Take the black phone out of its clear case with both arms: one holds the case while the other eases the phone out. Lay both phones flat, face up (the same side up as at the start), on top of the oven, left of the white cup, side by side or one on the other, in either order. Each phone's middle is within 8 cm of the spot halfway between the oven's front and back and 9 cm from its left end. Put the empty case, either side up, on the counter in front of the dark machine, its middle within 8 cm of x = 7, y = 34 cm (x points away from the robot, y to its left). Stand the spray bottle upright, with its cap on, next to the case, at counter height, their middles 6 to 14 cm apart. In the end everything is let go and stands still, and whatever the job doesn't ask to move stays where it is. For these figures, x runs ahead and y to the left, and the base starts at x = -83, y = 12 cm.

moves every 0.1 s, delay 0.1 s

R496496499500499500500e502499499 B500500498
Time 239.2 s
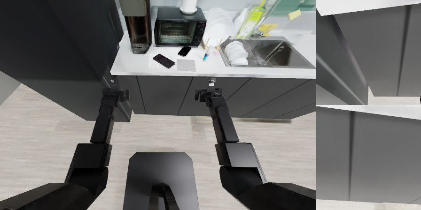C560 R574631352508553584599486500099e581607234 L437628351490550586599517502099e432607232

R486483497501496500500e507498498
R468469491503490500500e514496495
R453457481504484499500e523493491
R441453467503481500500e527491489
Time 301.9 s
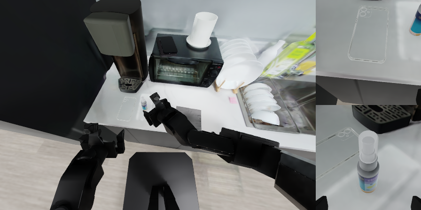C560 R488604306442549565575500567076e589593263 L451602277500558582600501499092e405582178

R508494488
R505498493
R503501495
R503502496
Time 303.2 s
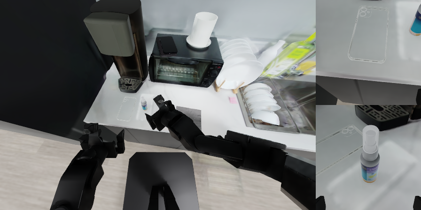C560 R491602302442550564574500567079e592592261 L451602277500558582600501499092e405582178

hold
hold
hold
hold
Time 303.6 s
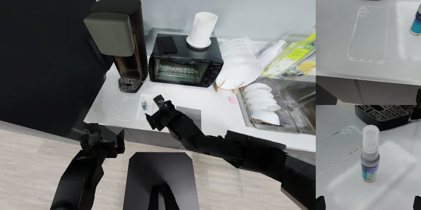C560 R491602302442550564574500567079e592592261 L451602277500558582600501499092e405582178

hold
hold
hold
hold
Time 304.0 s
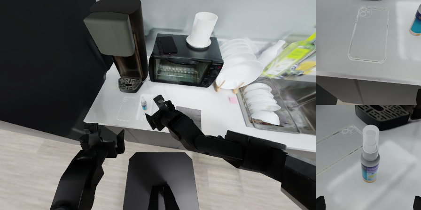C560 R491602302442550564574500567079e592592261 L451602277500558582600501499092e405582178

done
